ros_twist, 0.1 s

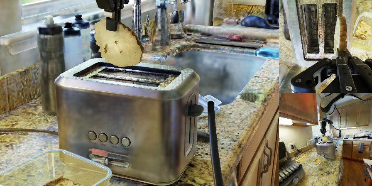R 604 -15 304, 10 -4 -99, -12 99 -5, 8. Camera 153 630 444, 49 -80 -33, -85 -52 0

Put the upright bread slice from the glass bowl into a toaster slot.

twist: {linear: {x: -0.006, y: -0.056, z: -0.008}, angular: {x: -0.02, y: -0.03, z: 0.01}}
gripper: {position: 0.009}
